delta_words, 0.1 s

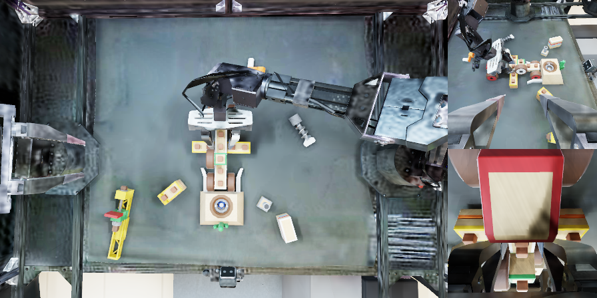R -20 640 41, 0 83 -56, 100 -1 -1, 36. L -251 394 1, 78 62 -2, -3 0 -100, 43. Camera 700, -2 100 4, 100 2 0

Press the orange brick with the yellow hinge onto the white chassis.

R left 2 up 2 tipaway 0 open 10 L right 0 tipaway 0 open 1
